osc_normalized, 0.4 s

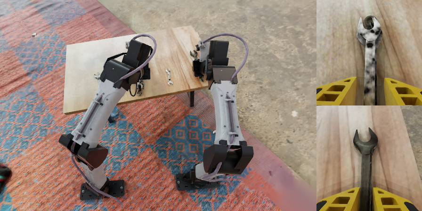R 441 -258 302, 75 5 -65, 7 -100 0, 12. L 425 1 324, 70 -6 -71, -7 -100 1, 28. Camera -39 -49 876, 46 -2 -89, -9 -100 -2

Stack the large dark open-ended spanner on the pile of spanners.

[0.029, 0.188, 0.226, 0.030, -0.069, -0.097, 1.00, -0.104, 0.219, 0.203, -0.031, -0.050, -0.031, 0.14]
